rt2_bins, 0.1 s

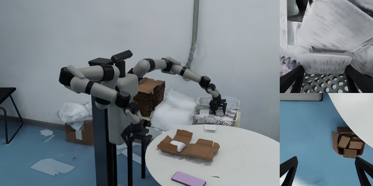R 318 -328 125, -4 3 -100, 100 1 -4, 89. L 506 502 12, 23 10 -97, -97 -2 -23, 61. Base. Camera 951 -1454 865, -45 82 -34, 88 48 0

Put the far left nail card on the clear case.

0 128 128 128 128 128 128 3 127 128 132 128 130 129 100 128 128 128
